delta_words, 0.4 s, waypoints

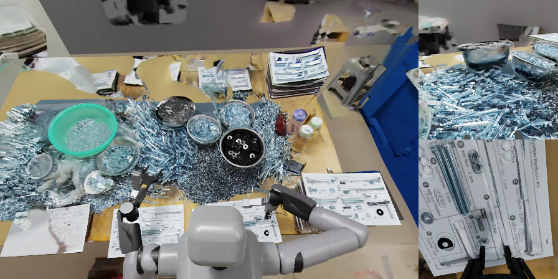R 326 1315 353, 5 100 -2, 14 1 99, 29. L -277 1184 545, 27 27 92, 96 -3 -27, 70. Camera 1363, 1 85 53, 100 -1 0

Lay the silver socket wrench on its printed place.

R right 5 down 9 away 124 cw 8 tipright 3 close 1
